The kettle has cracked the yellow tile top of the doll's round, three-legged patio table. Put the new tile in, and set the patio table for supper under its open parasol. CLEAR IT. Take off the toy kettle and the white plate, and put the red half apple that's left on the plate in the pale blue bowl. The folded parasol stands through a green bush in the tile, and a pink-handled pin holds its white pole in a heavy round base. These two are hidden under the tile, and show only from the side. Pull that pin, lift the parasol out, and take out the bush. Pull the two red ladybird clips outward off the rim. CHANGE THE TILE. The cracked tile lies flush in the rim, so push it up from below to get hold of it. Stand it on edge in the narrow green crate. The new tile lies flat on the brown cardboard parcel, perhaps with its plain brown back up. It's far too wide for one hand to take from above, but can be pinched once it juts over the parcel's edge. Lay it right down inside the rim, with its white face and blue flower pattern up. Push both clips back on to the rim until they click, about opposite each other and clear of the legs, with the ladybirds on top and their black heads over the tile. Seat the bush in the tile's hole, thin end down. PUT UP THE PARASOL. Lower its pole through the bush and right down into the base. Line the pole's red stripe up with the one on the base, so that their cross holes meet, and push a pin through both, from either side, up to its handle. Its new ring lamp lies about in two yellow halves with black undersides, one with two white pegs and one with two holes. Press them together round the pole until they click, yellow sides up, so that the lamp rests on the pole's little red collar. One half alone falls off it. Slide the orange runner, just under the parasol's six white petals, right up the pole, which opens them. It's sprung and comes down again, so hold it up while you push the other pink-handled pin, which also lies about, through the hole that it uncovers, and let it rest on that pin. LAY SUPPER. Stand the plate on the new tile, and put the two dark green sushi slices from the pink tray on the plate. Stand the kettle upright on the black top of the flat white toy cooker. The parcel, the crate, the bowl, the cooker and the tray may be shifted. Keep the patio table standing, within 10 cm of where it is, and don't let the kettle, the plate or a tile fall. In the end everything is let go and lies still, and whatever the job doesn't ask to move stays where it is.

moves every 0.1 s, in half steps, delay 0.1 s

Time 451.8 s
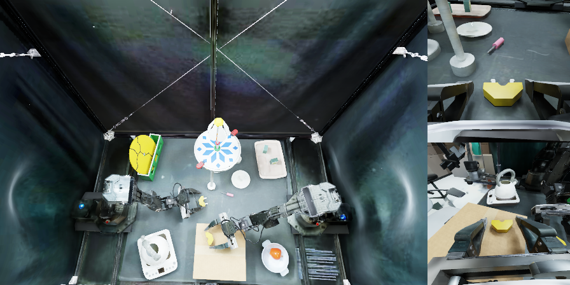C563 R497781274410530468467500594067 L492804322591538519480500598066

R505522511 L503510492
R506524509 L501514488
R507520512 L500510493
R507518512 L501510491
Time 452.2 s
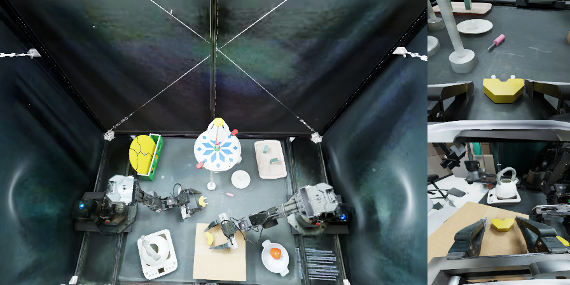C563 R497783273410529468466501594067 L492806322591538519479500598066

R507522512 L503510492
R506520509 L500510493
R507522512 L498510492
R505522511 L498514492
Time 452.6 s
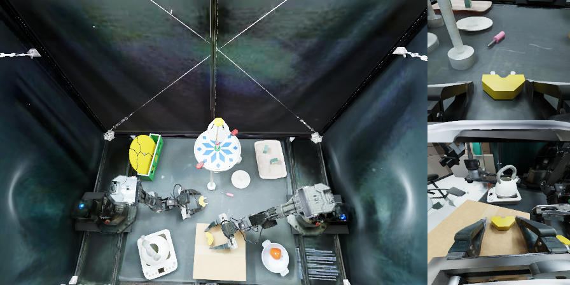C563 R497785273410529468466501594067 L492808322591537520479500598066

R505518511 L500510493
R500500500500500500500 L500500500500500500500
L500500500
R501502503 L498502499
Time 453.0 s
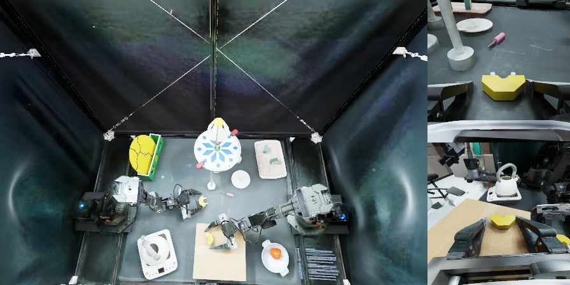C563 R497786273410529468466501594067 L493808322591536520479500598066

hold
R501504506 L497502498500500500460
R503504507 L498502499499500502460
R504502512 L498502496500500500460
R503500517500504500500 L498502496500500500460
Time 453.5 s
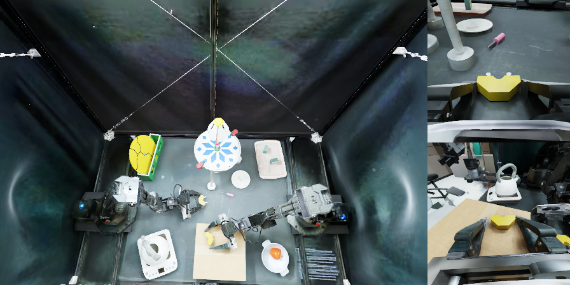C563 R497786273410529468466501594067 L493808322591536520479500598053

R506500516 L498502496499502502460
R506502516
R506502516 L497502498
R506502516 L497502498
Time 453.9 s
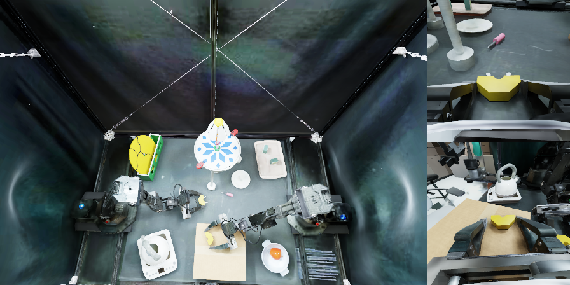C563 R497786274410528468467501594067 L493808322591535520479500598053

R506502513 L498502496
R504500512 L497502498
R504502512 L497502498
R504500512 L497502498
R505500511
R507502512 L497502498
R505502511 L497502498
R505502511 L497502498
R505502511 L496504495
R505500511 L497502498
R504502512 L497502498
R505502511 L496502495
R506500513 L497502498
R505502511 L497502498
R505502511 L497502498
R507502512 L497504498
R505502511 L497502498
R505502511 L497504498
R505502511 L497504498
R507502512 L497502498
R505502511
R505500511 L497502498
R504500512 L497502498
R505502511 L497502498
R505502511 L497502498
R505502511 L497502498
R505502511 L497504498
R505500511
R505502511 L497502498
R505502511501502498460 L495498497
R505500511501502498460 L495492497
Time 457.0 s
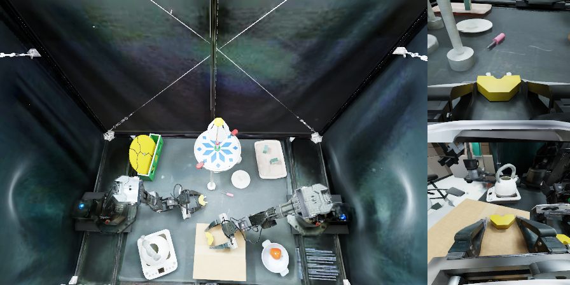C563 R498786274410528468467501594060 L493808322591535519479500598053

R505502511499502497460 L492474502502498501490
R504502512499502497460 L488462507502496501490
R505500511501502498460 L480444520502488501490
R505502511 L473434533503482499490
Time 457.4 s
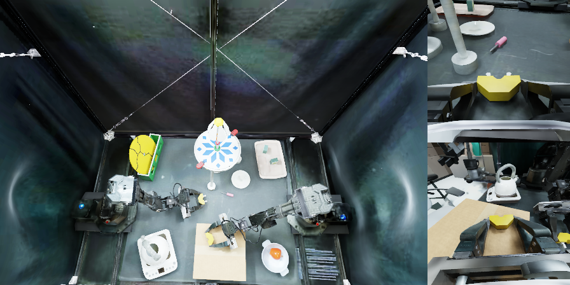C563 R498786274410528468467501594054 L492804323591537521477500597053

R504502512 L472442532503484499490
R505500511 L467444536502482501490
R505496511 L461444541502478501490
R505498511 L455440547500476500490
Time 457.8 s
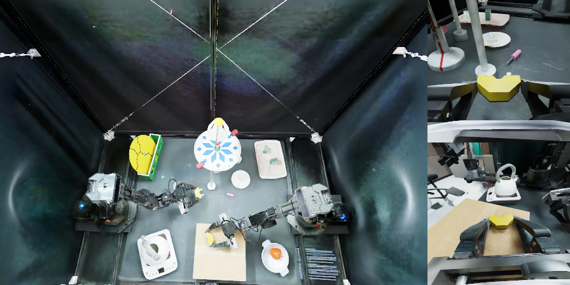C563 R498786274410529468467501594054 L488794329588537531466499594053

R505496511 L466460533500484500490
R503484509 L466462533500484500490
R502474508 L460456538501482503490
R497464508498502503490 L454446544501480503490
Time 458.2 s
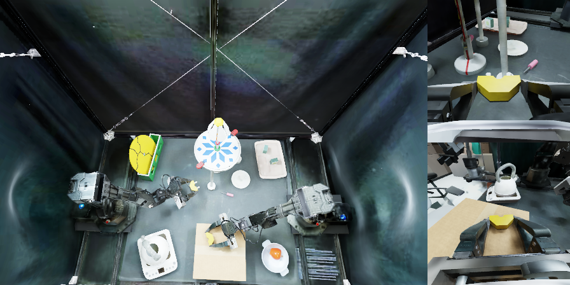C563 R498786274410530468467500594054 L483786336584536541456499590053

R497470508 L467460531500486500490
R499466516 L470462531498488499490
R501460524 L468452537500488500490
R501450532 L465440542500488500490
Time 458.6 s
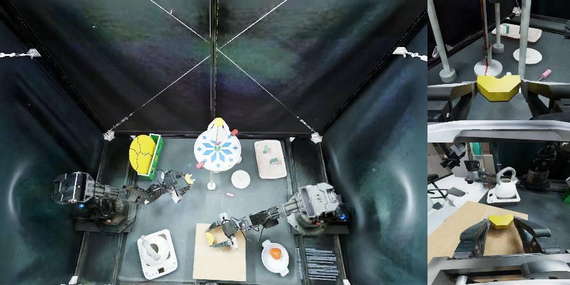C563 R498782274410529468466500594054 L477777342580536548448499586053

R500462529 L475454531500490500490
R506462542 L484448528
R511460555498502499490 L487436530498500499490
R517456572 L485424538
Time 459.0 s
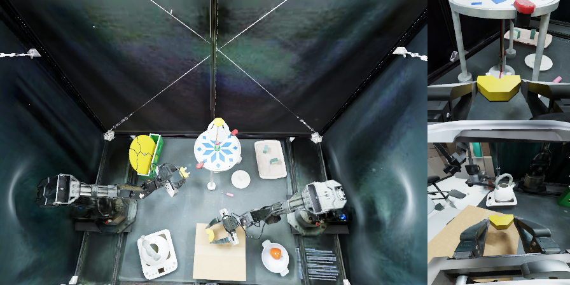C563 R498776278410528467466501594054 L472769347577537552444499583053

R525450593501508498490 L497406541498506496490
R529440608501512498490 L511388541498516496490
R526450594504512498490 L528394538498522496490
R521462574503510499490 L537404534498524496490
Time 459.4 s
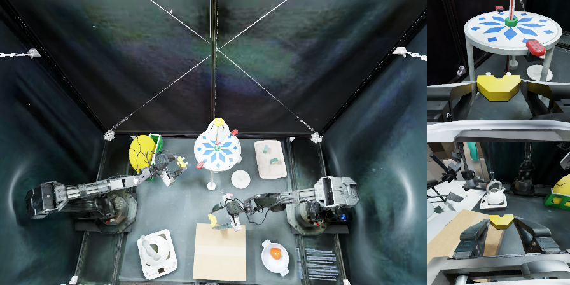C563 R501766293409528471470502595054 L471754355580538547449500586053

R517476547503506499490 L539422524498524499490
R515476546501508498490 L546434525501528503490
R513472552501510498490 L551434529502532501490
R510472550502508501490 L544442527501528498490
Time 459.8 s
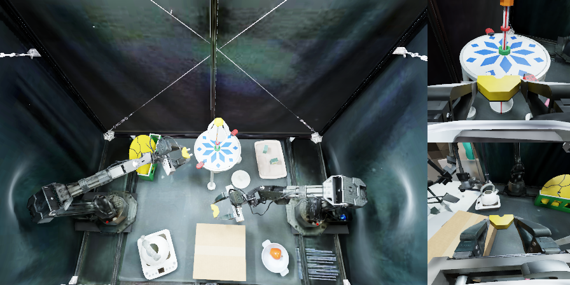C563 R504761301408529474473502596054 L478741360586538534463501593053

R513466559502510501490 L542452523499526497490
R517460572502514501490 L542460520499528497490
R521454581502518501490 L542462520501530496490
R516464563502514501490 L531470518501520496490
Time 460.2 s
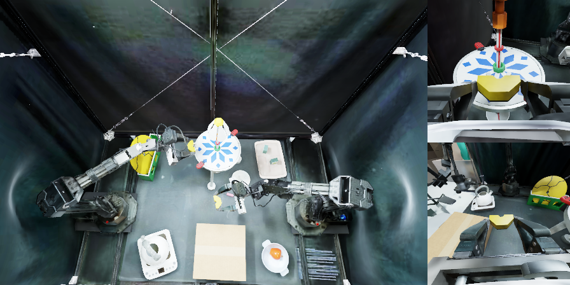C563 R506756310407530479478502598054 L485734364591538519479501598053

R517466564502514501490 L528474516499520494490
R520462571500516500490 L531476515501526496490
R524456583502520501490 L531478518501530496490
R517466564502516501490 L524480514501522496490
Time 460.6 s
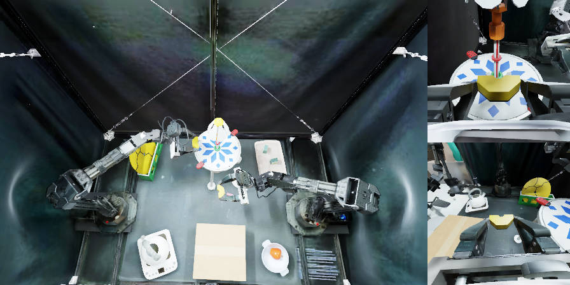C563 R509750320406530486486502599054 L489732367593537506493502600053

R517470564502514501490 L523482513501520496490
R520466571500516500490 L525484509502524494490
R526462587502520501490 L524484514502526494490
R520472568502516501490 L518486512499520494490
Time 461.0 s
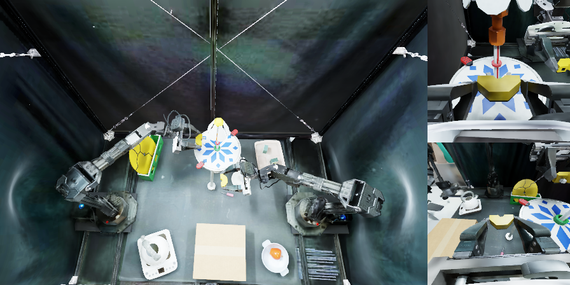C563 R513745330405530493493501600054 L493732369593537493507502600053

R518476570500516500490 L519486508501516496490
R518478574498518499490 L521484504502514494490
R521474591500522500490 L522488503502514494490
R517482572500516500490 L518486502502510494490
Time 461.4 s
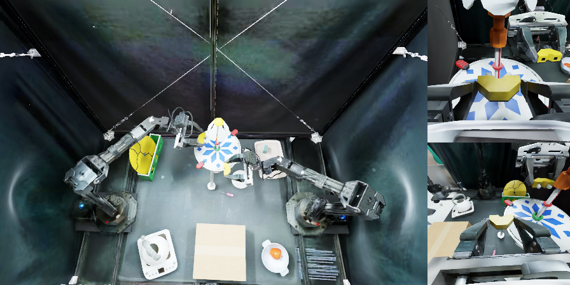C563 R516741342405530501502501600054 L496733371592536484516503599053

R516482570499516502490 L518484498502506494490
R513482578499516502490 L522486493502506494490
R512478583499518502490 L526486491502504494490
R513484571497516501490 L525484488502504494490
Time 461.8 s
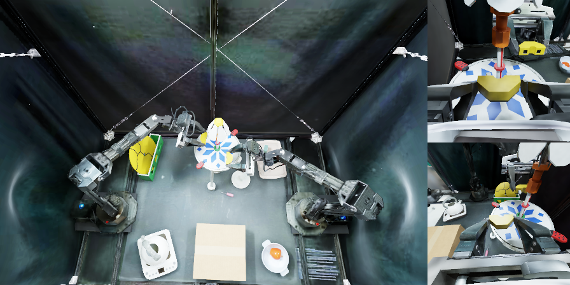C563 R518738353405530508509501600054 L497734372591536482518503598053

R506488559497514501490 L523484487502504494490
R503488553499512502490 L521484487502504494490
R503488550499510502490 L518482488502504494490
R505490544499510502490 L517482489502504494490
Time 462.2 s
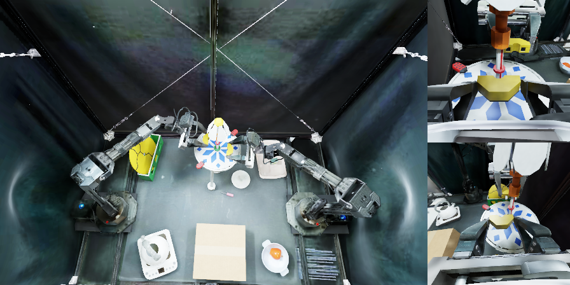C563 R519736361405530513514501599054 L500735371591536481519503598053

R503492538498510503490 L517482489502504494490
R503496528499508502490 L514482490502502494490
R498496525499506502490 L514480490502502494490
R493494524499506502490 L513480487502504494490
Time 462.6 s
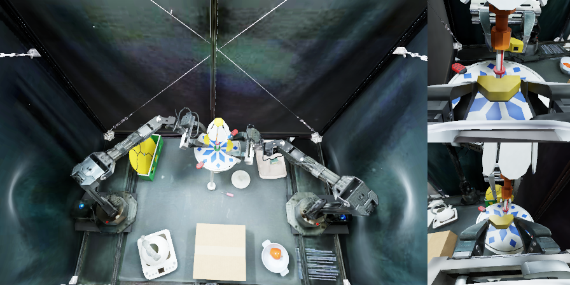C563 R518735364406529515516501599054 L501735371591536481519503598053

R491494525499506502490 L512480489502504494490
R492496523 L511482491502504494490
R493494517 L509482489502504494490
R496498514 L509480489502504494490
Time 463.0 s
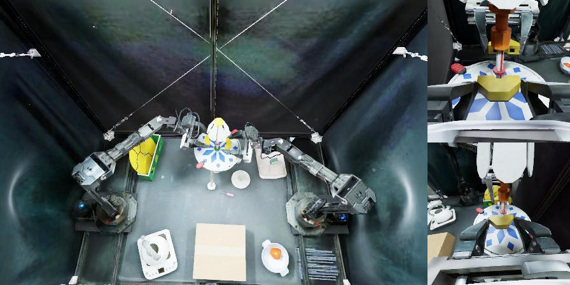C563 R517735366406529516517501599054 L501736371591536481519503598053

R498498511 L510480492502502494490
R499498509 L509478489502502494490
R498496506 L509482489502504494490
R498496506 L509480489502504494490
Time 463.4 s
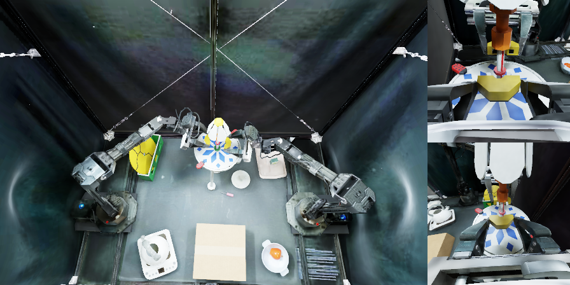C563 R517735367406529517518501598054 L502736371591536482519503598053

R498496506 L508480488501504496490
R499496504 L507482490
R499498504 L508480488502504494490
R499498504 L508480491502502494490
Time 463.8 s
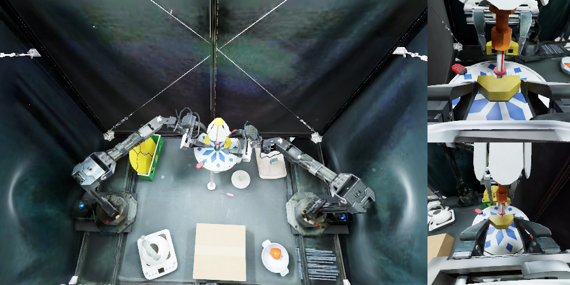C563 R517735367406529517518501598054 L502735371591536482519502598053

R499498504 L507480490502504494490
R500498507 L508480488501504496490
R499498504 L508480488501504496490
R501498503 L507480490502504494490
L508482491
L508480491
L507482490
L508482491
L507482490
L507482490
L507482490
L507482490
L508482491
L507482490
L507482490
L507482490
L507482490
L507482490
L507484490
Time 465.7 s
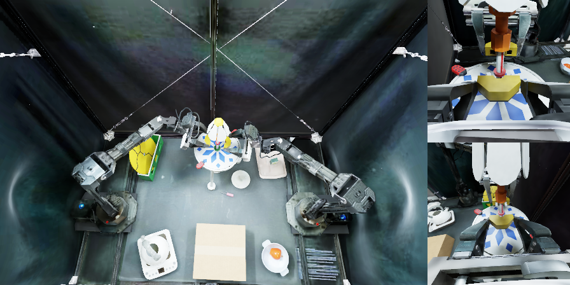C563 R517734368406529518519502598054 L502735371592535481519503598053

L504488493
L501492498
L501492498
L500492500
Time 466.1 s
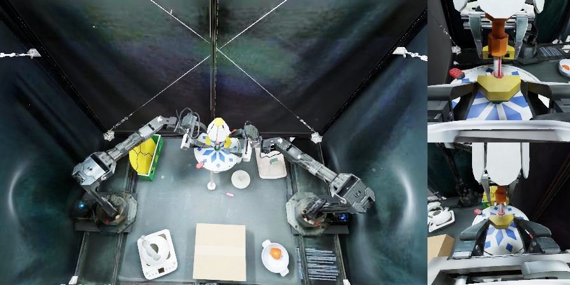C563 R517734368406529518519502598054 L503734370592534480520502598053

R499500502 L503492499
L503492499
R496500502 L507492500
R496500502 L511492498
R493502503 L516494498
R493502500 L516496498
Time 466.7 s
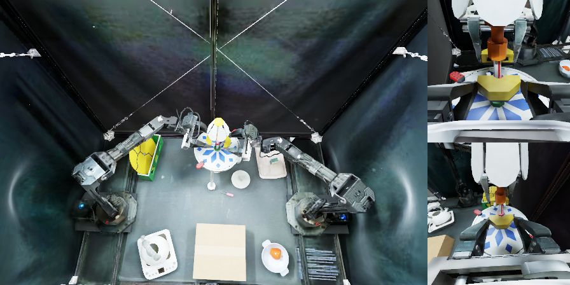C563 R516734368406528518519502598054 L504733370592534480521501598053

R491500499 L517498497
R491502499 L518500498
R491502499 L518500498
R491500499 L517498499
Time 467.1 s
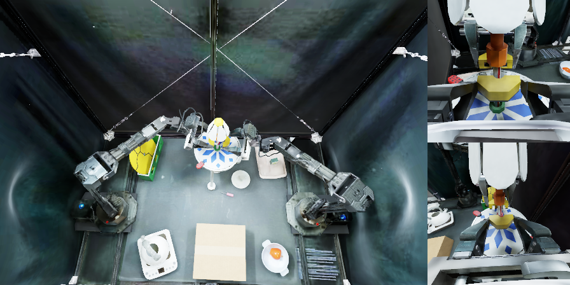C563 R515734369406528518520502598054 L507733369592534480521501598053

R491502499 L514500500
R493502500 L512498501
R495504497 L507500500
R493502496 L504498498
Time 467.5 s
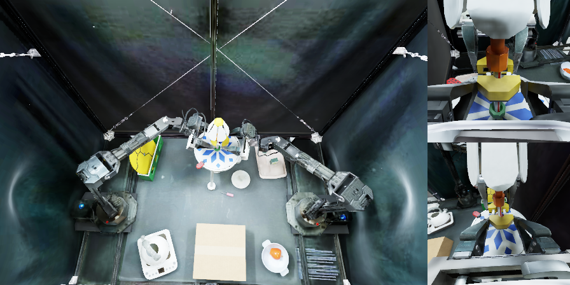C563 R514734369406528518520502598054 L509733369592534480521501598053

R494504494
R496502495
R498502496
hold
R498502496
R497502498
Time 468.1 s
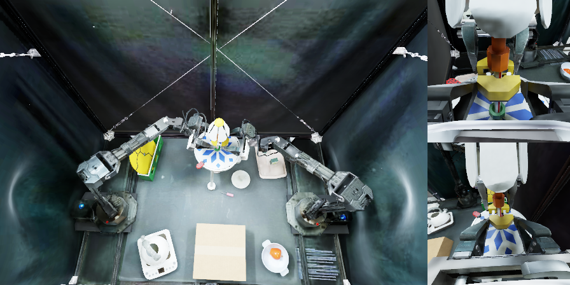C563 R514734369406528518520502598054 L509733369592534480521501598053

R498502496
R498502496
R498502496
R498502496
R498502496
R498502496
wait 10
R500500500
R498498499
R498498499
R497498498
R497496498
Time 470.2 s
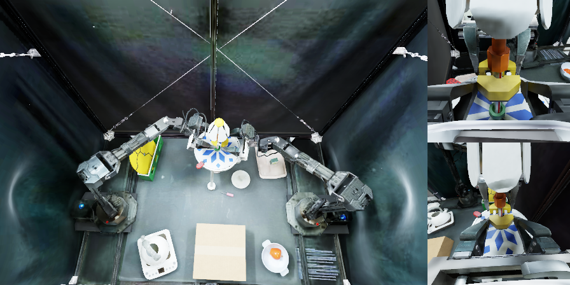C563 R514734369406529518519502598054 L509733369592534480521502598053

R498496499
hold
R499496502
R499496502
hold
R499496502
R499496502
R501496503
R501496503
R501494503
R501496503
R501496503
R501496503
R501496503
R499496502
R501496503
R501496503
R501496503
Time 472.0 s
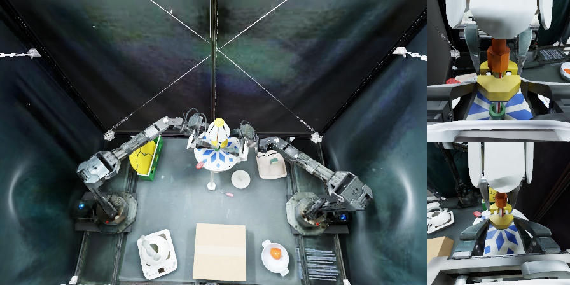C563 R513734368406529518519502598054 L509733369592534480521502598053

R501496503
hold
R501496503
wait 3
R499498502
hold
R496500499
R493502500
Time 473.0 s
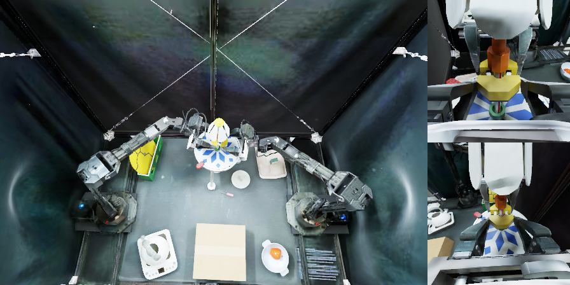C563 R513734368406528518519502598054 L509733369592534480521502598053

R489500502
R487500501
R485498497
R487502498
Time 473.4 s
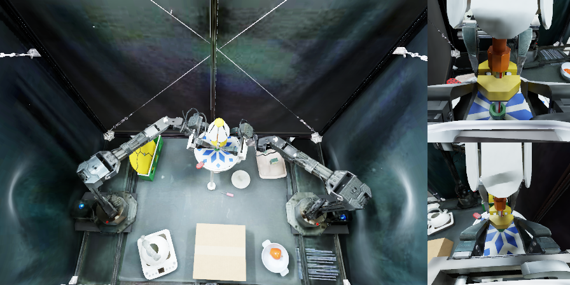C563 R512734369406529518519502598054 L509733369592534480521501598053

R486500500
R486502500
R487502498
R488500499
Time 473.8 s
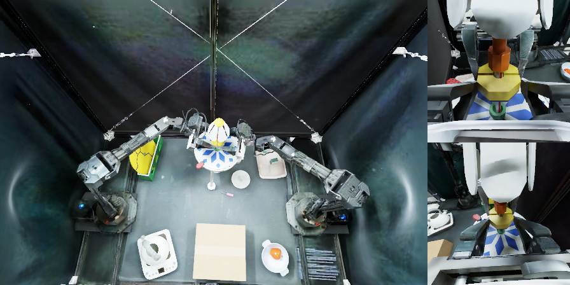C563 R510734369406529518519502598054 L509733369592534480520501598053

R491500499
R500500500
R500500500 L502498497
L502498497
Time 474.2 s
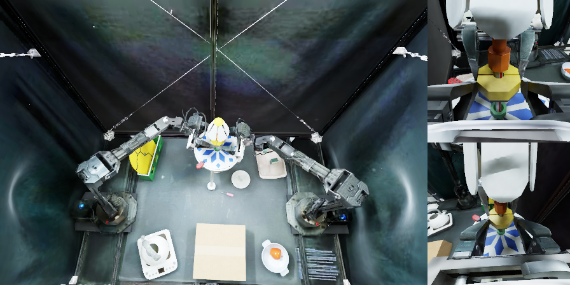C563 R509734370406529518519502598054 L509733370592534481520501598053

L502500497
hold
L502500497
hold
R497500498 L502500497
R494500498 L503500495
R494500498 L504498493
R492500497 L508498488
R492500494 L509498487500502500490
R490498493 L511498481
R489498488500496500490 L512496474500506500490
R487498484 L517498471498506499490
R487498484 L519496464498508499490
R483496482 L521496461498508499490
R484498480500494500490 L523498458498510499490
R483498479501494503490 L524498453497510498490
R483498479499492504490 L525496452498510496490
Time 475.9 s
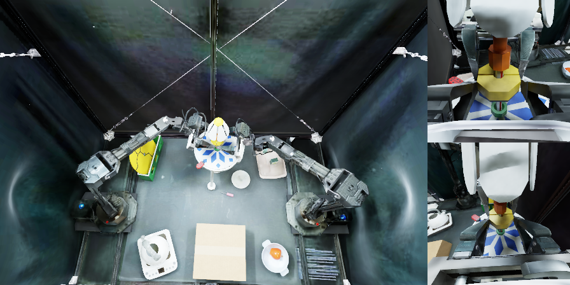C563 R509734370406529518519501598054 L509733370592535481520501598053

R483498479500490507490 L526494450497510491490
R484500477498488511490 L528494451495510489490
R482500476498490511490 L527496448495512489490
R482500476497490508490 L526496450497512491490
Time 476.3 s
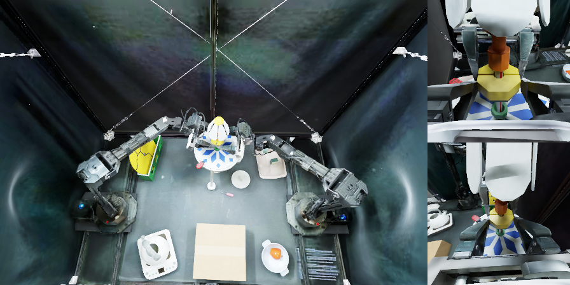C563 R509733370405525516517501599054 L509733370593531481520501598053

R483504475498492503490 L525498447497512493490
R482506473498494499490 L525500447497512498490
R481508471497496493490 L525500447499512502490
R481510471495498489490 L525500447500512507490
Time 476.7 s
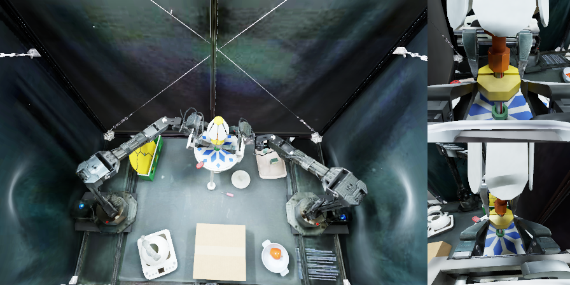C563 R509733371404524516517502599054 L509733370594529481519501598053

R483508472496500488490 L525498447502512508490
R483500475501502488490 L527492448502512508490
R484498477501502491490 L528492451501510506490
R484494480502502494490 L528490454501510506490
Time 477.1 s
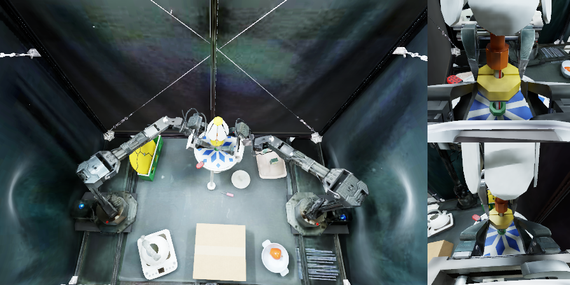C563 R509735370407531519521503598054 L508734369591536480520501598053

R484494480 L528490454499510502490
R484492480504494501490 L529488452499510497490
R483498479502492504490 L529492452497510493490
R483496479502490508490 L529494452496510492490
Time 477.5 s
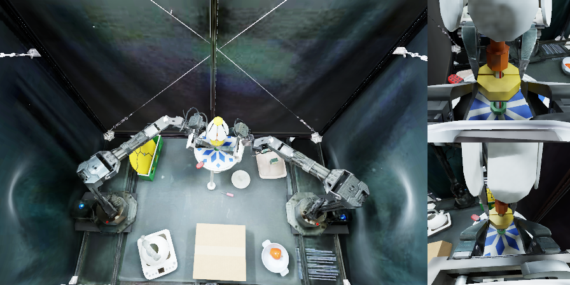C563 R509734370408532521522502597054 L508733370591538481521501598053

R484496480499490509490 L527496453496510492490
R486502478497492508490 L528498451494510491490
R485502476498492506490 L525502447494510494490
R485504476498492503490 L525502447496510495490
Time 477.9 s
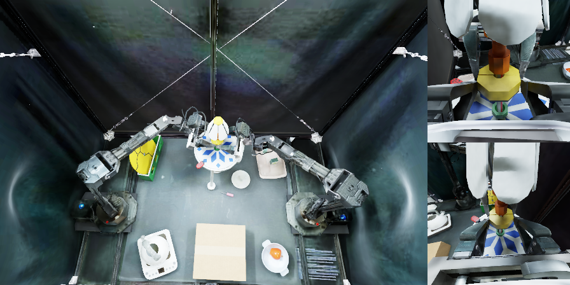C563 R509733371406528519520501598054 L509732370592534481520501598053

R483502475499492502490 L525502447497510498490
R483502475499494502490 L525500447497512498490
R483502475497494501490 L525502447498512499490
R483504475497494501490 L525500447497512498490
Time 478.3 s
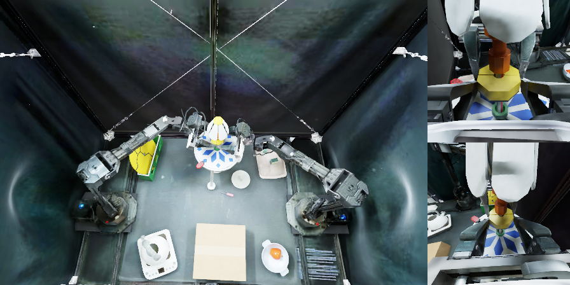C563 R509733371406527519520501598054 L509732370593533481519501598053

R483502475499492502490 L524500449497510498490
R485502476497494501490 L525500447498512499490
R483502475498494499490 L525500447498512499490
R485502476498494499490 L525498447497512498490
R483502475500494500490 L525500447498512499490
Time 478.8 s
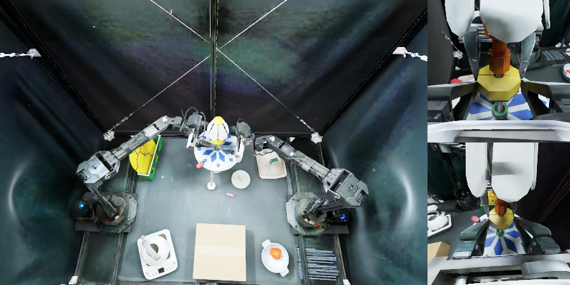C563 R509733371406527519520501598054 L509732370593533481519501598053

R483500475499492502490 L525502447498512499490
R483502475497494501490 L525500447498512499490
R483502475499494502490 L525500447498512499490
R483502475497494501490 L525500447498512499490
R483500475499494502490 L525502447498512499490
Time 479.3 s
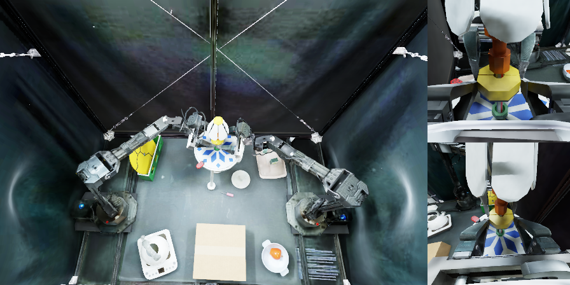C563 R509733371406527519520501598054 L509732370593533481519501598053

R483502475500494500490 L524500449498510499490
R485502476497494501490 L525500447498512499490
R485502476497494501490 L524502449498512499490
R485502476 L523504451498510499490
R486504478 L521502454498510499490
R489504481500496500490 L520504458498508499490
R488508482 L516506465498508499490
R491508484 L513508470500506500490
R494508487500498500490 L511508476
R493510488 L508510481500504500490
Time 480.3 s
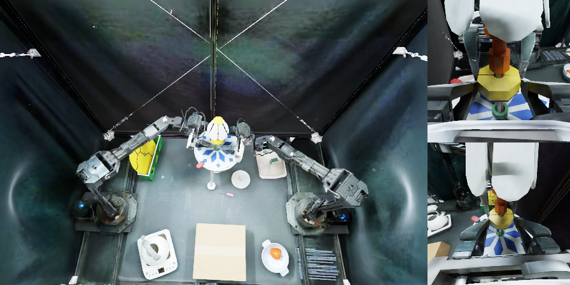C563 R509733371405526519520501598054 L509732370593533482519501598053

R493508488 L508510481
R495510489 L504510486499502502490
R497510491 L502510489
R498508492500498500490 L502510494499500502490
